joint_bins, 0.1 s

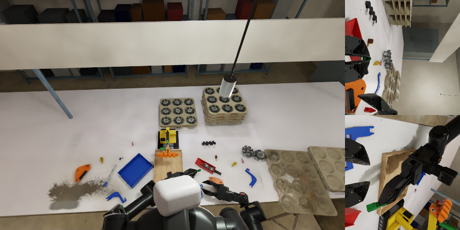R joints 38 -31 -17 -110 0 -29 55, 290 -206 91, 47 80 -38, 86 -30 42, 32. L joints -17 23 -58 -85 26 -16 -19, 382 -167 108, 35 -94 2, -94 -35 4, 5. Camera -57 16 1258, 64 -3 -77, -5 -100 0

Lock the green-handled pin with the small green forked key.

128 128 130 128 122 128 127 90 128 128 128 128 128 128 128 0
